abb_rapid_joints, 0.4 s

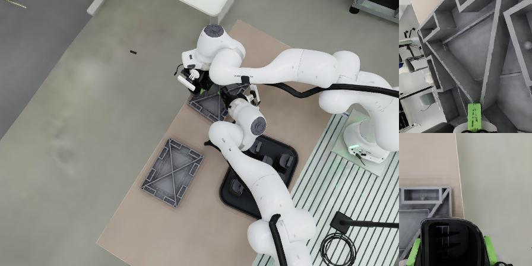R joints 13 45 -1 -63 20 114 -79, 755 -169 80, 3 31 -95, 100 -9 0, 64. L joints -49 51 7 -74 34 168 42, 652 -214 39, 62 -36 -69, -62 31 -72, 1. Camera 465 289 1528, 11 -19 -97, -86 -51 0
T_ROB_R: MoveAbsJ [12.8,45.2,-0.7,-63.0,20.4,114.1,-79.2], vmax, fine, tool0;
T_ROB_R: g_MoveTo 64.1;
T_ROB_L: MoveAbsJ [-48.5,50.7,7.5,-74.1,33.8,168.5,42.4], vmax, fine, tool0;
T_ROB_L: g_MoveTo 0.6;

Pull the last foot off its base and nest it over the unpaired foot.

T_ROB_R: MoveAbsJ [12.9,45.2,-0.8,-63.0,20.5,114.1,-79.2], vmax, fine, tool0;
T_ROB_R: g_MoveTo 21.9;
T_ROB_L: MoveAbsJ [-48.4,51.7,7.2,-73.9,33.6,167.6,42.3], vmax, fine, tool0;
T_ROB_L: g_MoveTo 0.4;
